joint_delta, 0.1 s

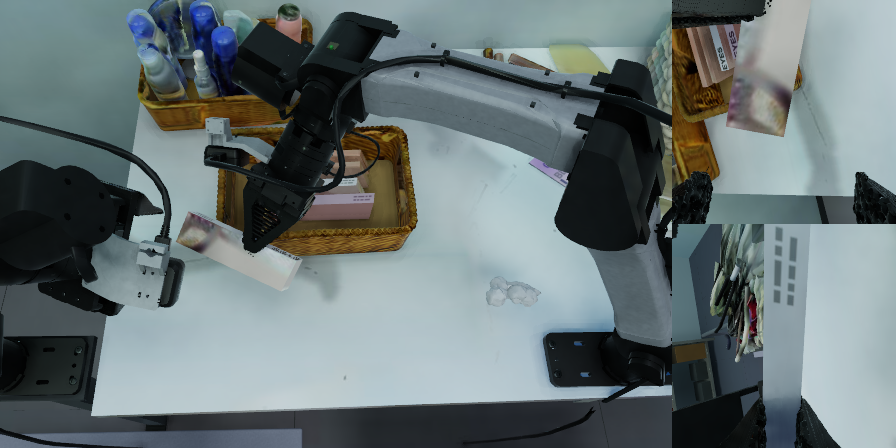R joints 61 128 116 -68 -49 0, 112 72 154, -61 47 -64, 63 -21 -75, 16. L joints -80 57 59 -64 -17 34, 92 183 197, 37 -38 -85, -84 25 -48, 71. Camera -120 5 716, 41 -4 -91, -2 -100 3

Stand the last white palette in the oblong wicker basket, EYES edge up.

R487459535345680333494 L522440505381579282501
